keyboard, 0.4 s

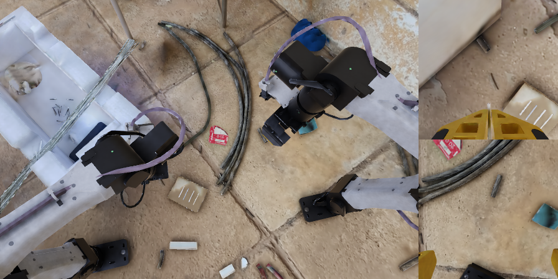R 171 585 255, -11 99 11, 71 0 70, 94. L -171 637 159, -12 95 28, 99 8 14, 1. Camera 796, -3 94 34, 100 3 0

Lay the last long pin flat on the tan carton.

R> x1 L> d24 f36 s13 e11 j1 x1
